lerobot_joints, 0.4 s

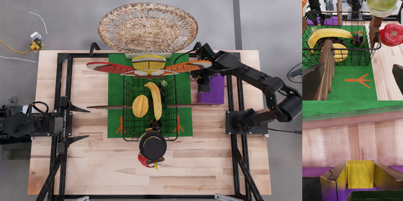R joints -52 97 59 -45 -8 -47, 232 -251 58, 1 17 -99, 100 -8 0, 26. L joints 0 36 53 -45 -1 0, -2 221 307, 0 -88 -47, -100 0 -1, 78. Camera -2 -3 920, 13 -1 -99, 0 -100 1
{"right_j1.pos": -52.2, "right_j2.pos": 96.9, "right_j3.pos": 59.4, "right_j4.pos": -45.2, "right_j5.pos": -7.6, "right_j6.pos": -47.2, "right_grip.pos": 33, "left_j1.pos": -0.5, "left_j2.pos": 35.9, "left_j3.pos": 53.3, "left_j4.pos": -44.8, "left_j5.pos": -0.9, "left_j6.pos": -0.1, "left_grip.pos": 98}

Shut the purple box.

{"right_j1.pos": -52.3, "right_j2.pos": 96.9, "right_j3.pos": 58.9, "right_j4.pos": -44.9, "right_j5.pos": -7.5, "right_j6.pos": -47.2, "right_grip.pos": 57, "left_j1.pos": -0.5, "left_j2.pos": 35.9, "left_j3.pos": 53.3, "left_j4.pos": -44.8, "left_j5.pos": -0.9, "left_j6.pos": -0.1, "left_grip.pos": 98}
